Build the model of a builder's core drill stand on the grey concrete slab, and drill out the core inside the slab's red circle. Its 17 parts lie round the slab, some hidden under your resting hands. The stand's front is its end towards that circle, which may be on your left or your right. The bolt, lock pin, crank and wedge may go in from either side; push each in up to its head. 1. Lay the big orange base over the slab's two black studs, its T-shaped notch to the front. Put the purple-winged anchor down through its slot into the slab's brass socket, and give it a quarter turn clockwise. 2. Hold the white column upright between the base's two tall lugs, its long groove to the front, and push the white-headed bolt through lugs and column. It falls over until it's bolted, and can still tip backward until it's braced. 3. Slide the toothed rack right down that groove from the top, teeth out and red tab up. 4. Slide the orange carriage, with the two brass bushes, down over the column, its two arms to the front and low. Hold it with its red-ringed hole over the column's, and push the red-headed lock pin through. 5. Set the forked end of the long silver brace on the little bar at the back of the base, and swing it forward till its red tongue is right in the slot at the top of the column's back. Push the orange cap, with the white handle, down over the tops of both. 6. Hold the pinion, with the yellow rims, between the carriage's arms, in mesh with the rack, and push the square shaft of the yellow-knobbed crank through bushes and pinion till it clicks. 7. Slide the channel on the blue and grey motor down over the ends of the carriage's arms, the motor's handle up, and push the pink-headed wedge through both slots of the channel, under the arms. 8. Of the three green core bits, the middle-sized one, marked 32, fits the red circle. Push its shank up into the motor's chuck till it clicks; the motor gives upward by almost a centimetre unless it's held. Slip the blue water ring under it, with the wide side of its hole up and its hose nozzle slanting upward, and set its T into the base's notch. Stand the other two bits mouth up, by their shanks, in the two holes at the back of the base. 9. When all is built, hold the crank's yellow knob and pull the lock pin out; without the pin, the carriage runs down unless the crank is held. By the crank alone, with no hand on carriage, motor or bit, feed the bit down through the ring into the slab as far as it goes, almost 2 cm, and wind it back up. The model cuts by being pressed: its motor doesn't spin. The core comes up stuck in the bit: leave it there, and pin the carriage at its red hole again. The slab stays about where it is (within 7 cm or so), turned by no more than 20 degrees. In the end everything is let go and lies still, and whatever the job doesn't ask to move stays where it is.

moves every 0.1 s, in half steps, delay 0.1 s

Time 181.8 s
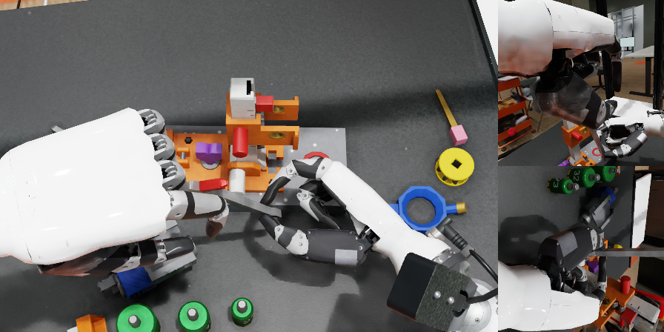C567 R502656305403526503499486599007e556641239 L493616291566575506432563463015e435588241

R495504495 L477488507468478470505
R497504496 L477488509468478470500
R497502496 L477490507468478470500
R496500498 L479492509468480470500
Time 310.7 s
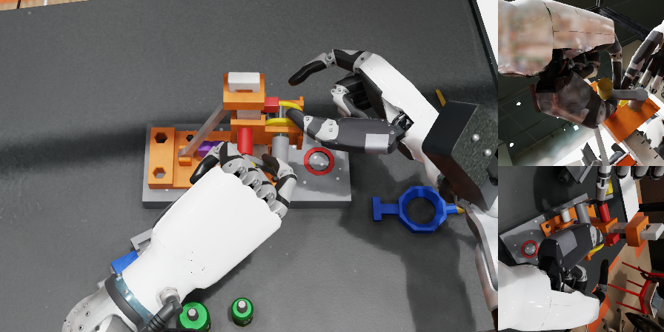C567 R510643329403521512513503599029e559635256 L502648319525533591422563499015e448621251

R495458509511500505500 L528498471501514496500
R495460509513500506500 L529500475501514496500
R497470508509500505500 L529502475501514496500
R499480504505500505500 L529502477501512496500
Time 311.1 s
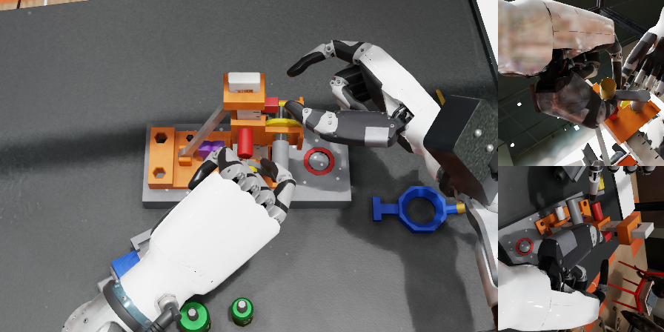C567 R509640330403519513513499599029e559635256 L502648319525533591422563499015e448621250

R498490502 L529500475501512496500
R500496502 L525500479499512496500
L520500484498508498500
L511502493
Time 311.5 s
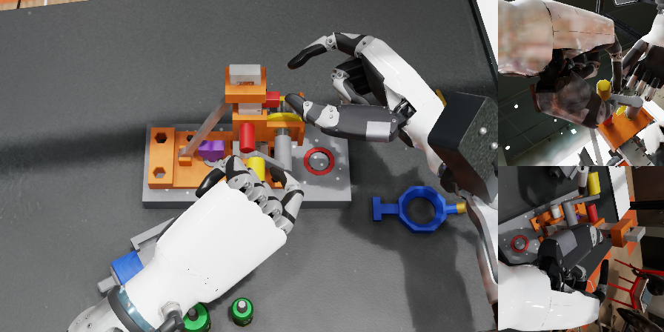C567 R509638331403518513513498599029e558635256 L505648316530532590423564503015e448622250

L506500497
hold
hold
hold
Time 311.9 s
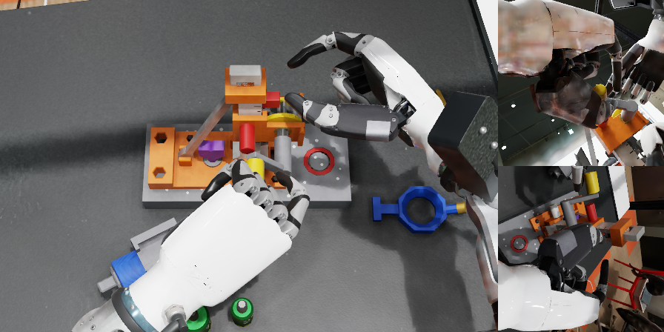C567 R509638331403518513513499599029e558635257 L506648316531533589423564503015e448622250

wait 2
L503498490498502500500
L509496479494502499500
L516500468488504500500
L523506465482504502500
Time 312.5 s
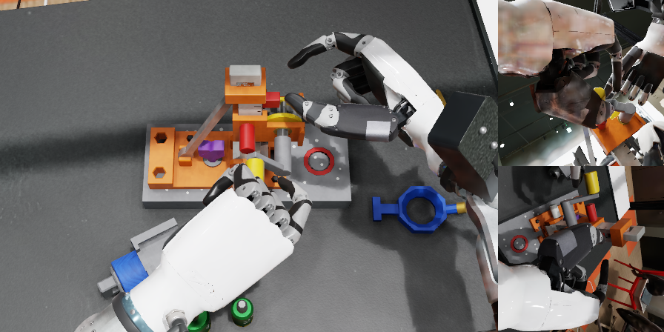C567 R509638331403518513513499599029e558635257 L507648313531536588423564501015e447621250

L526524469487508508490
L527538477494508515490
L520536486498508514500
L505522507510504515505
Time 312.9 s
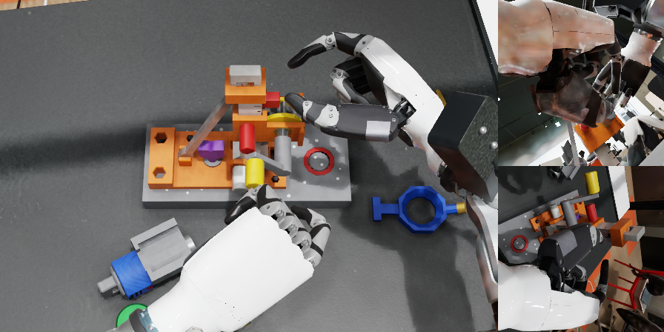C567 R509638331403518513513499599029e558635257 L512653309533543584420560501006e447621250

L497510524520502515500
L497504524521502513500
L495498524517500510500
L494494519511500507500
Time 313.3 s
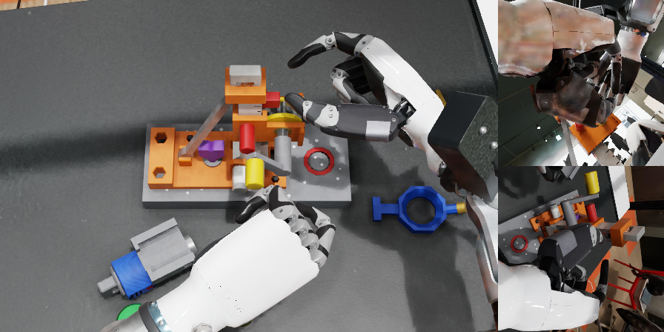C567 R509638331403518513513499599029e558635257 L512654312530536588415553508006e450622252

L497494520509500505500
L496494518508500503500
L496494518508498503500
L495492520508498503500
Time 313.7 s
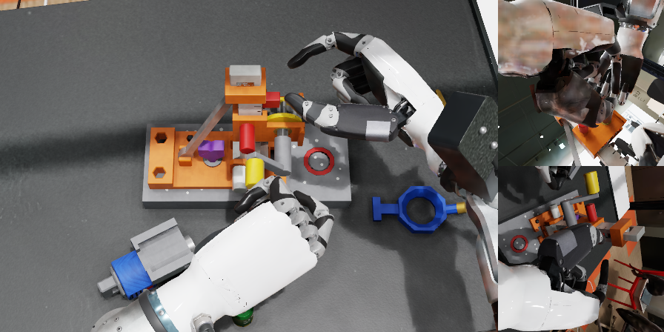C567 R509638331403518513513499599029e558635257 L512653314530533589414551510006e451622253

L496492518506498501500
L496492514
L497492510
L497492510
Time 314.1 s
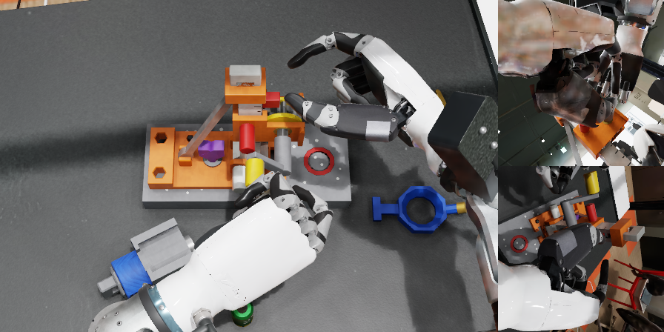C567 R509638331403518513513499599029e558635257 L512653315530532590414549511006e451623253

L497492508
L497492510
L497494508
L498498504
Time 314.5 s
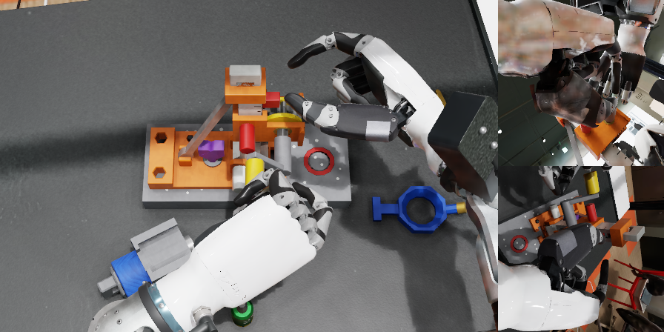C567 R509638331403518513513499599029e558635257 L511652316529531590414550511006e451623253

hold
hold
hold
L499500506
L501498510
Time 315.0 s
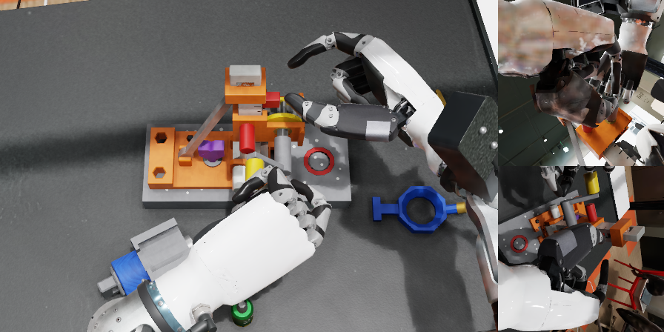C567 R509638331403518513513499599029e558635257 L511652316529531591414550511006e451622253

L500500512
L500498514500500502500
L500498514
L500498516
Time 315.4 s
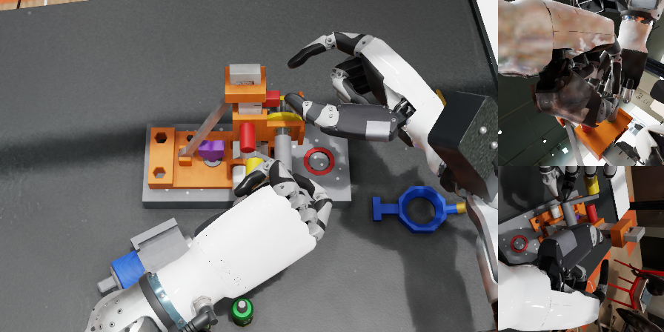C567 R509638331403518513513499599029e558635257 L512652318530531590414549512006e452622254

L494498517502496500500
L488496519502494500500
L488494515502494500500
L489496509
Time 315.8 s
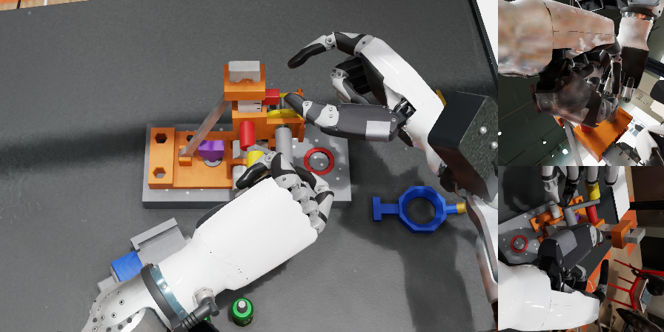C567 R509638331403518513513499599029e558635257 L512652320530531590414550512006e453622255

L494498497
L495500489500498502500
L498500484
L501504480500502502500
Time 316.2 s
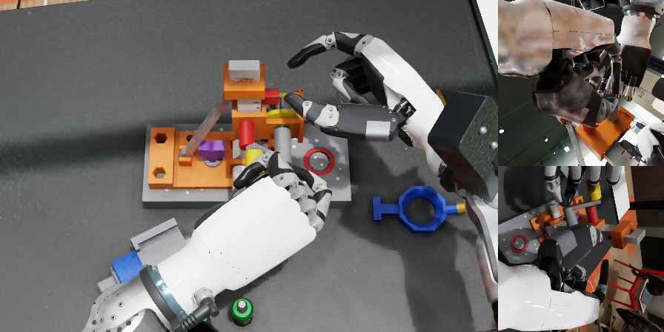C567 R509638331403518513513499599029e558635257 L511651319528530591414550510006e452622254

L503508476
L501510476
L501508474
L501508476
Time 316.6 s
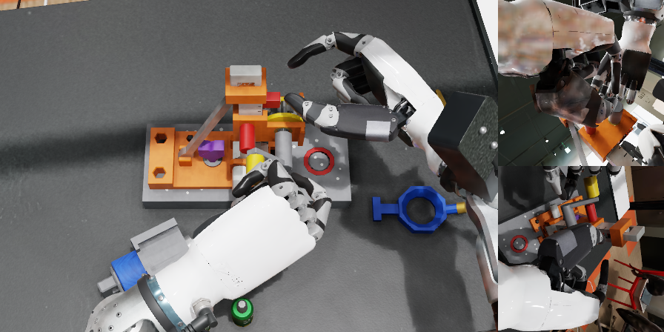C567 R509638331403518513513499599029e558635257 L511651317528530591414550510006e451622254

L502508482
L502508488
L501510490
L501510490
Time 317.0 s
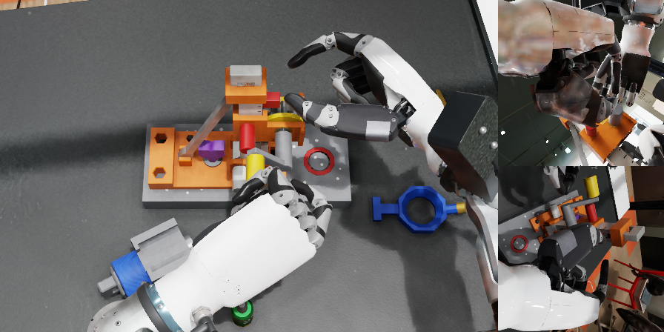C567 R509638331403518513513499599029e558635257 L511651316528530591414550511006e450622253

L501510490
L501506492
L501504496
hold
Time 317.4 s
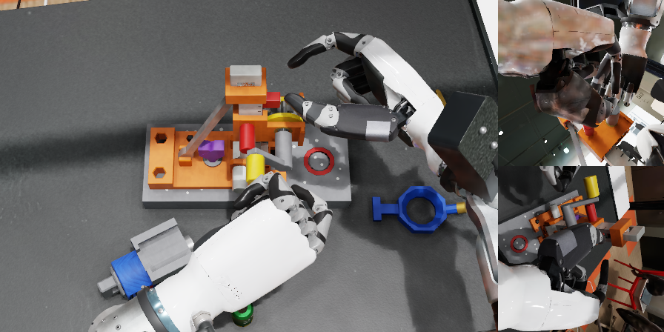C567 R509638331403518513513499599029e558635257 L511652315529531591414549511006e450622253

hold
hold
L503504490500498498500
L508508483501498494500
L508506483
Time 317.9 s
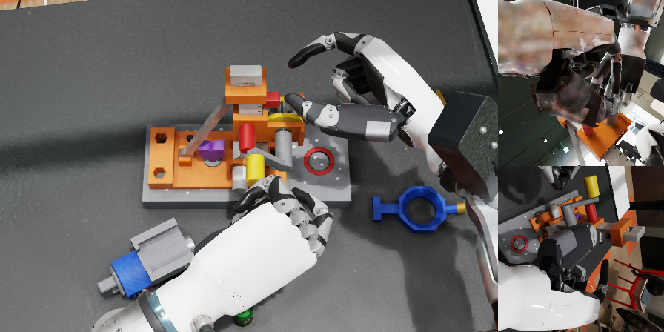C567 R509638331403518513513499599030e558635257 L512653313528531591414550510006e451623252

L504498499504498501500
L498494512
L498496516501498506500
L498496518501496506500
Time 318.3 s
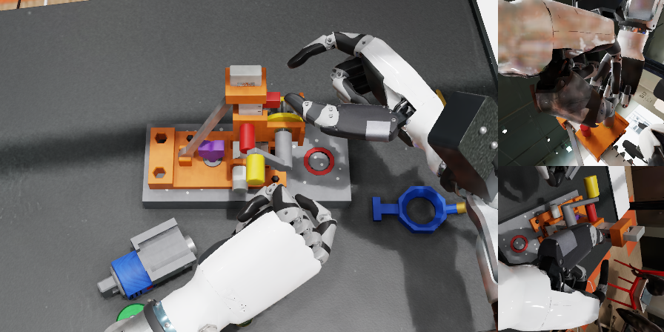C567 R509638331403518513513499599030e558635257 L512652313527530592414550510006e451624252

L498496518499496506500
L500496514
L501498508
L501500504
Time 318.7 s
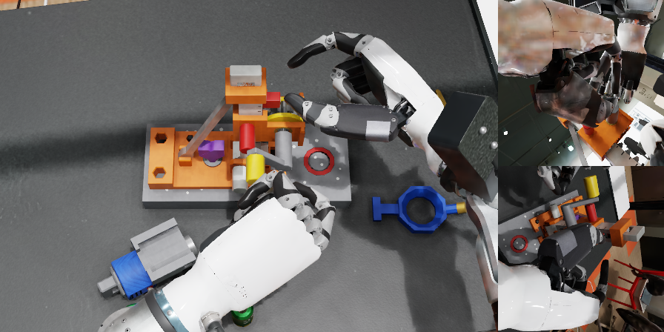C567 R509638331403518513513499599030e558635257 L512652316525531592412547508006e451623253

L499498504
L499496504
L499496504
L499498504
L499496504
L499496504
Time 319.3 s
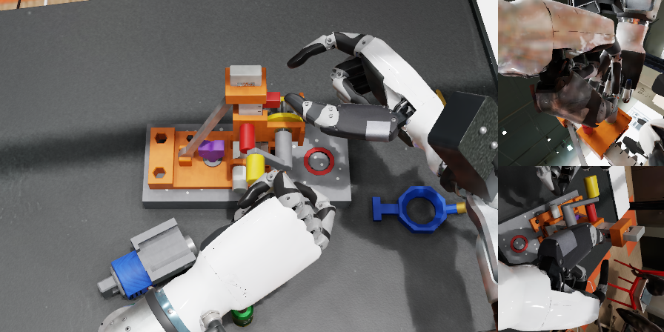C567 R509638331403518513513499599030e558635257 L512652316525531592412547508006e451623253

hold
hold
hold
L499498506
L500496512
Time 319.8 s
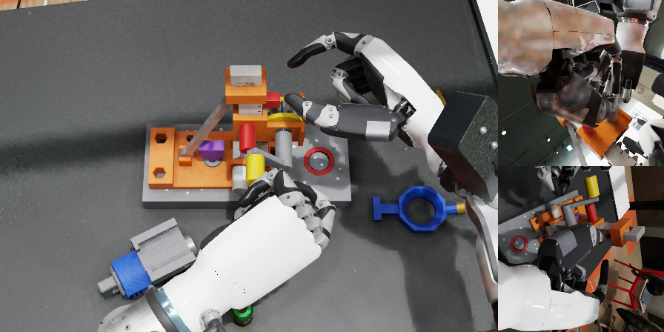C567 R509638331403518513513499599030e558635257 L512652316525531592412547508006e452623254

L500496516
L500496518502498502500
L500498516
L500498516
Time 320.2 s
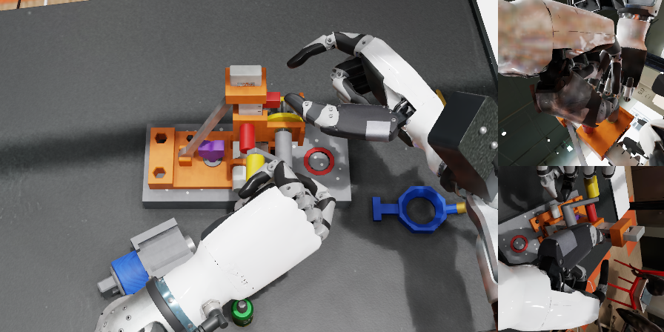C567 R509638331403518513513499599030e558635257 L512652318525531592412547508006e452622254

L492496519502496500500
L487492521502494498500
L488494517502494498500
L490494513500494500500
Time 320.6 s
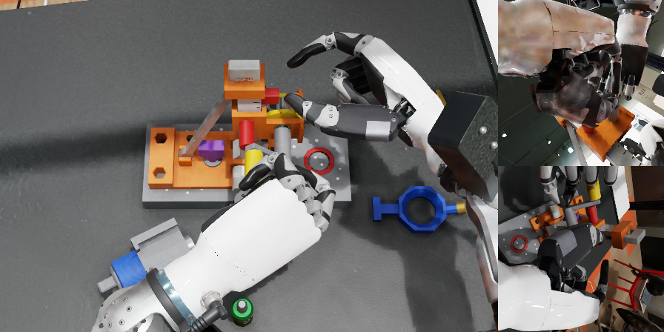C567 R509638331403518513513499599030e558635257 L512652320525530592412547508006e453622255

L494498499
L500500488500498500500
L500500482502500500500
L505504476500504500500
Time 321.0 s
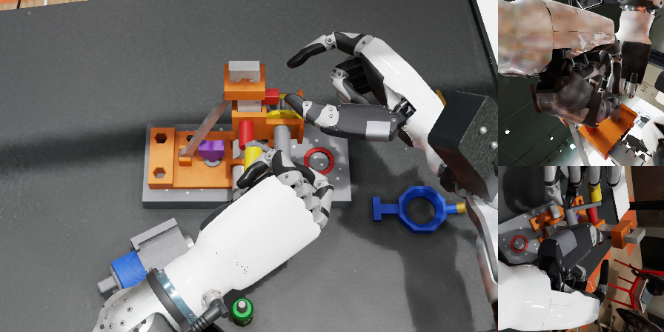C567 R509638331403518513513499599030e558635257 L511651320523530593412547507006e452622255

L505508478
L503508480
L501508478
L501508476
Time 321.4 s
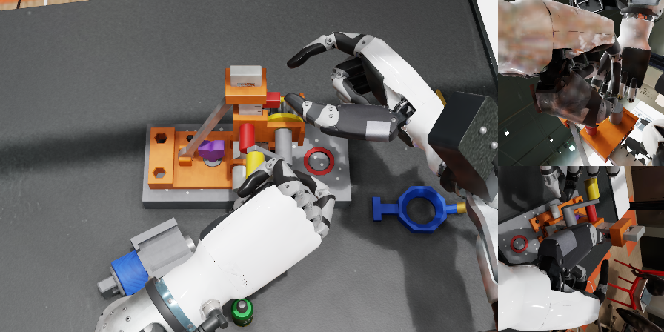C567 R509638331403518513513499599030e558635257 L511651317524530592412547508006e452622254

L501508476
L502506482
L502506486
L503508490
